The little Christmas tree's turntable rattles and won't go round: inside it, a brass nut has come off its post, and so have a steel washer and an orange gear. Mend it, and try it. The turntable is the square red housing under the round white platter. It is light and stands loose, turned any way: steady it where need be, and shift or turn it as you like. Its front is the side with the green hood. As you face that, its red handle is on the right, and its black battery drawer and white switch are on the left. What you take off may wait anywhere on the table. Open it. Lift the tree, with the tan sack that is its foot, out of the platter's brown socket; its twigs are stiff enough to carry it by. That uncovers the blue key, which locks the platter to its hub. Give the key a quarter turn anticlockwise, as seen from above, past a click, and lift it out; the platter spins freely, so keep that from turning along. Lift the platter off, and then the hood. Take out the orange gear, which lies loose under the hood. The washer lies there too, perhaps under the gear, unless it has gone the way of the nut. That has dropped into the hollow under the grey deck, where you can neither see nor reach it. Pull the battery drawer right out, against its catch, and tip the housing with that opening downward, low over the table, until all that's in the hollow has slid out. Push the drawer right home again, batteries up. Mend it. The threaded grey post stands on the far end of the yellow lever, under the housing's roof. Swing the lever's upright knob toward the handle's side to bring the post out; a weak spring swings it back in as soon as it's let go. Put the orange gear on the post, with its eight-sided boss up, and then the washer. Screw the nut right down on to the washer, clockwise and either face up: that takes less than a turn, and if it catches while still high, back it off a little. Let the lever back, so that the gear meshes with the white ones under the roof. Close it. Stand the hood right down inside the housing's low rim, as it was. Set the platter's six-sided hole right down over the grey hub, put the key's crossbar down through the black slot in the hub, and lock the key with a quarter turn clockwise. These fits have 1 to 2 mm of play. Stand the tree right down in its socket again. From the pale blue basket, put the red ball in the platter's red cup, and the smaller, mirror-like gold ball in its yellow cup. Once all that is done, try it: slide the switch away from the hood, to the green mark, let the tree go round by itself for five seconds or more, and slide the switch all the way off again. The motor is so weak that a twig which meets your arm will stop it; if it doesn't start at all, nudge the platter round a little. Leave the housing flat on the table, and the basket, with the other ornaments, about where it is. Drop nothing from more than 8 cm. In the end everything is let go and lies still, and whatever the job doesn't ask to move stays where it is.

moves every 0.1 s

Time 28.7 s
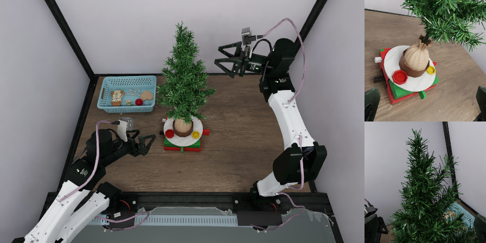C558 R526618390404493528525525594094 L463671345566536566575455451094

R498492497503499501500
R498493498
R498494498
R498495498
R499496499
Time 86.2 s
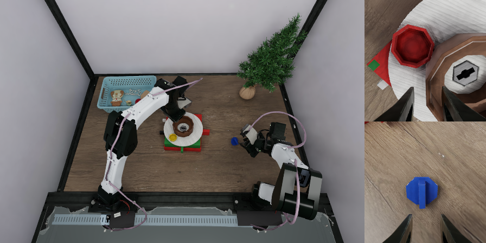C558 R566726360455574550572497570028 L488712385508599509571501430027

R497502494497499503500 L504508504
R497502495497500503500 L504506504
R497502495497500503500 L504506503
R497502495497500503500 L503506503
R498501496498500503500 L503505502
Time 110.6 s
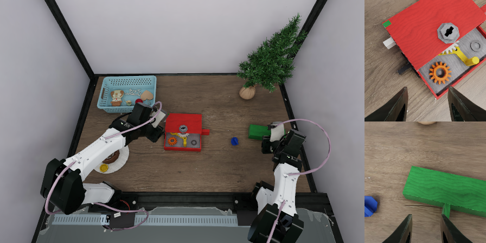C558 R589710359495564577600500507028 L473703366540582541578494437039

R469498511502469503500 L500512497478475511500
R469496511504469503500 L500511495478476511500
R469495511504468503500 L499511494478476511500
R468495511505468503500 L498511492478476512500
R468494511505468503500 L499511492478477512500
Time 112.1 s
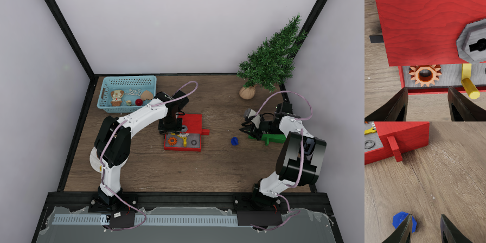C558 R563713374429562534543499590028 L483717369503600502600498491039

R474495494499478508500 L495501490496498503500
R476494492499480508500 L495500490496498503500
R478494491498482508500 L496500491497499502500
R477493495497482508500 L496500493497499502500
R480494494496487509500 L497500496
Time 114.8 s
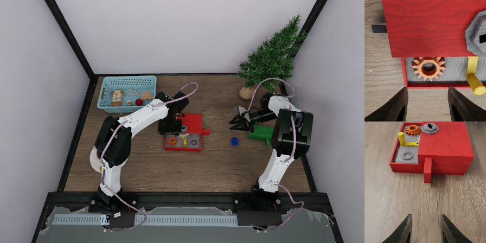C558 R551712375416555500501501600028 L482717367500600499600500493039

L501516500
L500517498
L498517496
L498518496
L498518496
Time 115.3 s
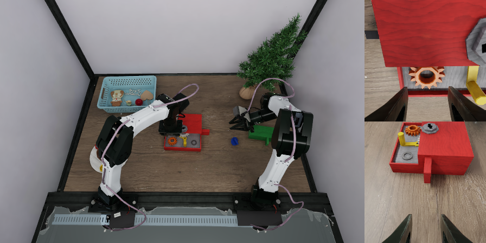C558 R551712375416555500501501600028 L483720368501600500600499493039

L498518496
L498516495
L498513495
L498510495
L498509495
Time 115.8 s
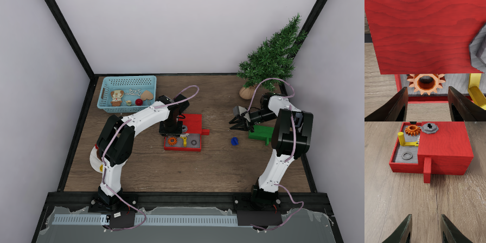C558 R551712375416555500501501600028 L483723368501600500600499493039

L497509494
L498507495
L499504497
hold
hold
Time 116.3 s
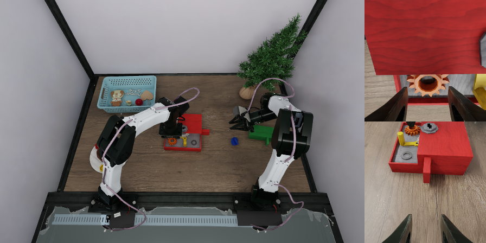C558 R551712375416555500501501600028 L483725366500600499600500492039

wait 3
L499501500
L499503500
L500505500
L500505500
L501506500
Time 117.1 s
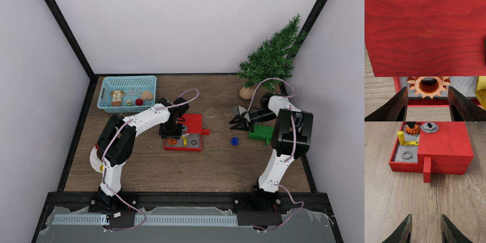C558 R551712375416555500501501600028 L482726366500600499600500493039

L501506500
L501507500
L501507501
L501507501
L501507501
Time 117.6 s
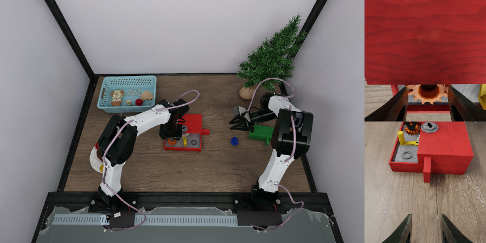C558 R551712375417555500501501600028 L483728366500600499600500493039

L500505500
L500503500
hold
hold
hold
L501500501501500500495
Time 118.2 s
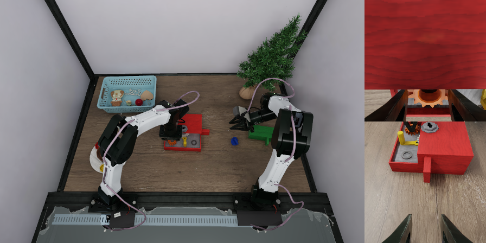C558 R551712375417555500501501600028 L482729366500600499600500493039

L501500500501500500495
L501500500501500500494
L500500500500500500494
L500500500500500500494
L499500500500500500494
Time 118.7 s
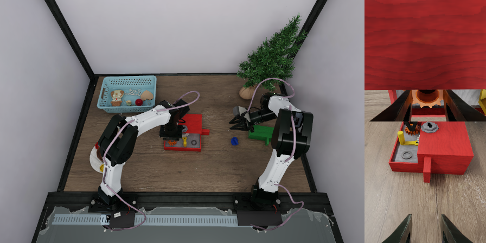C558 R551712375417555500500501600028 L483729366500600499600500493029

L500500500500500500494
L500500500500500500494
L500500500500500500495
L500500500500500500495
L500500500500500500507
hold
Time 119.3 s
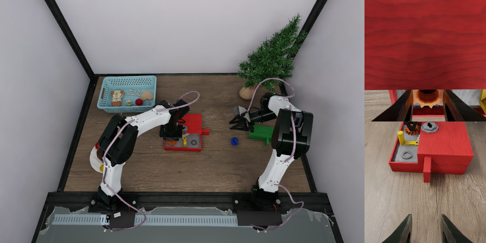C558 R551712375417555500500501600028 L483729366500600499600500493028

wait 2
L500492500
L500484500
L500469499
L500453500
L501449501
L499451500
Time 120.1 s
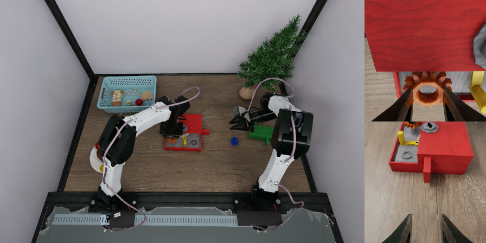C558 R551712375417555500500501600028 L483723366499600498600501493028

L492460493
L488464489
L484470486502502498500
L481477483502503498500
L472487475501504499500
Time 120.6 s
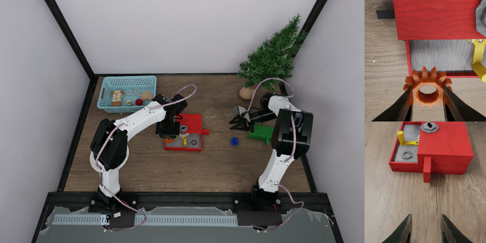C558 R551712375417555500500501600028 L479716361499600498600501492028

L469493471502505499500
L467495471502505499500
L468493474504505497500
L470493478505505496500
L468496477505505497500
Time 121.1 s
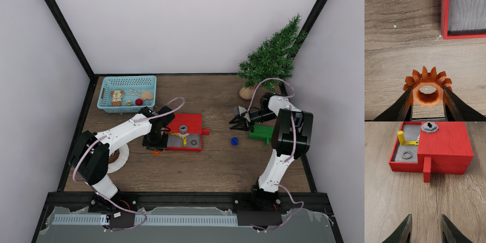C558 R551712375417555500500501600028 L466717347498600496599502488028

L477495485504505497500
L479496486504505498500
L479497487504505498500
L477503484503504499500
L479505486503504499500
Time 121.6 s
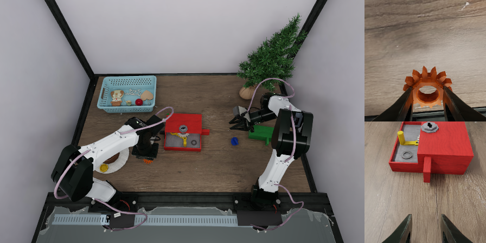C558 R551712375417555500500501600028 L456719338498600497599501484028

L486510494503503498500
L491516499503503499500
L496520503503502498500
L500520506504502498500
L502518508504502498500
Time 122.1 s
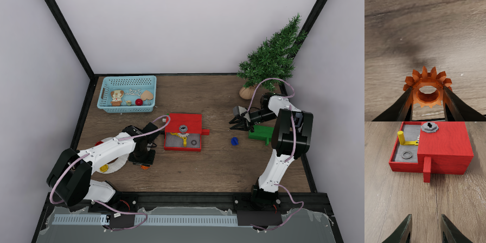C558 R551712375417555500500501600028 L453727335498600497599501483028

L503514509504502498500
L503512508503502499500
L502510507503502499500
L501509506
L500508506
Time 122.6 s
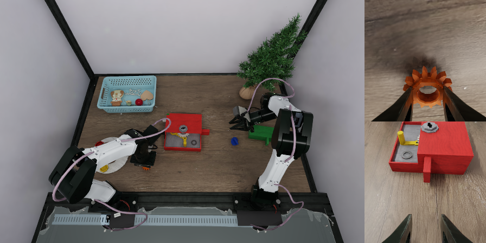C558 R551712375417555500500501600028 L453732336500600499599500483028

L500506505
L501506505
L500507504
L500505504
L499503504
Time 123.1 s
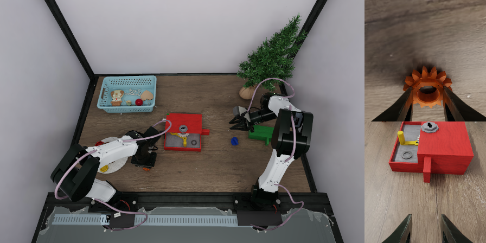C558 R551712375417555500500501600028 L453735336500600500599500483028

L500500504
L500499504
L499499503
L499499502
L499499502
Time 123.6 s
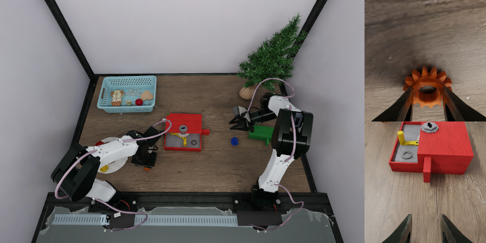C558 R551712375417555500500501600028 L454735337500600500598500482028

L499499502
L499499502
L499499502
L499499502
L499499502
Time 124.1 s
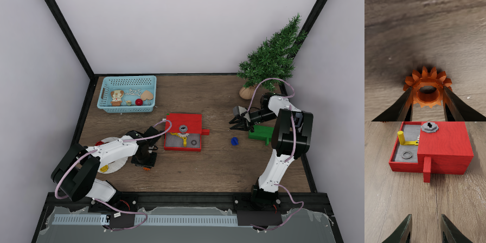C558 R551712375417555500500501600028 L454735337500600500598500481028

L499499502
hold
hold
hold
L501499501500500500514
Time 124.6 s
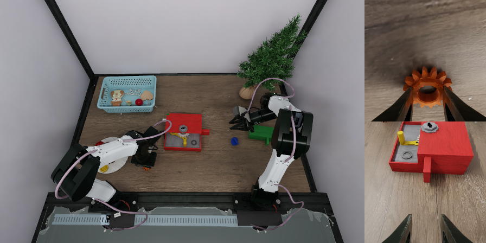C558 R551712375417555500500501600028 L453735337500600501598500481030

L501499501500500500512
L501499501500500500509
hold
hold
hold
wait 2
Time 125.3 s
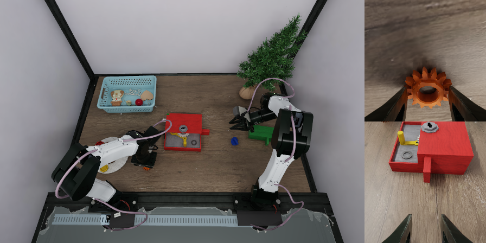C558 R551712375417555500500501600028 L453735337499600501598501481040

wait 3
L500489499
L500478499
L501469499
L500465498
L502467498501500498500
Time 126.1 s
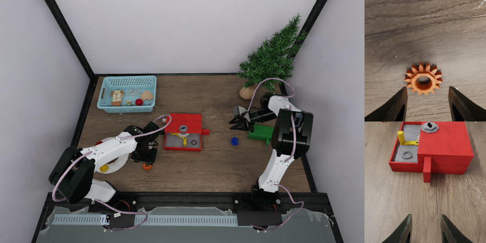C558 R551712375417555500500501600028 L455727339501600502598500481040

L503471497501500498500
L514467502504500495500
L524460506506500492500
L534461511508499490500
L538465513508498489500
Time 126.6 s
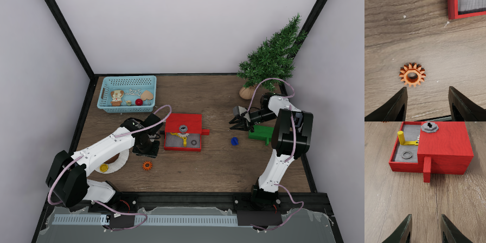C558 R551712375417555500500501600028 L462714343507599509598495480040

L538473511506497490500
L539483513503495491500
L543491515502495491500
L546495517501494491500
L537496513502495492500
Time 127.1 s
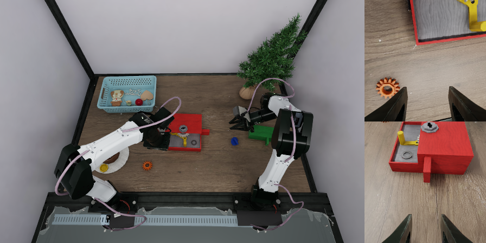C558 R551712375417555500500501600028 L475708349513598514598489483040

L540494515503495490500
L542493517503495490500
L550492520503495489500
L543494517503496490500
L543494516503496489500
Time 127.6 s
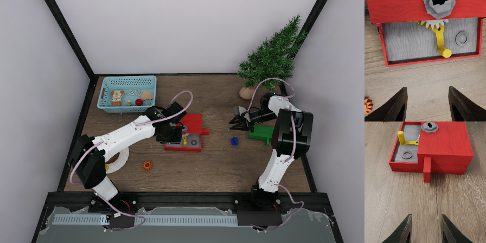C558 R551712375417555500500501600028 L488707356519597518598483487040

L543493516503496489500
L541492515503496490500
L539495513502497492500
L533498510500497494500
L529504509497498499500
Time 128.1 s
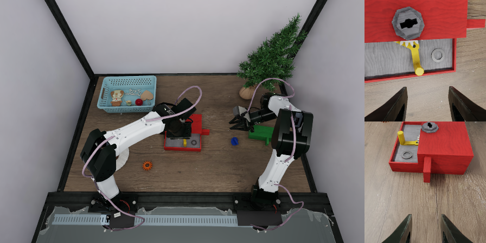C558 R551712375417555500500501600028 L499706361524595520597478490040

L526510507494498503500
L520518503490498508500
L514521498488499511500
L508521495488499512500
L503514491491499509500
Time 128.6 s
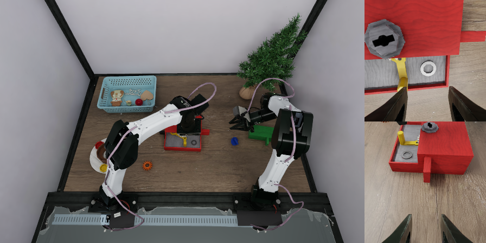C558 R551712375417555500500501600028 L506712366514598512599487492040

L501510490492499507500
L501508490493499506500
L504508494493499506500
L504510494493499506500
L503511493493499507500
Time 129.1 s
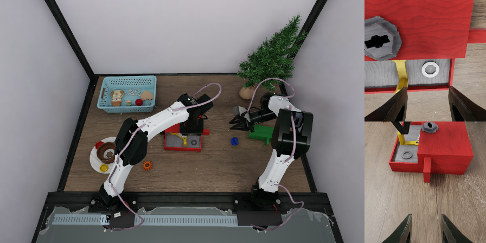C558 R551712375417555500500501600028 L507716366506600505600494493040

L502511492493499507500
L502508492494499506500
L501506491495499504500
L500503490496499503500
L500501491
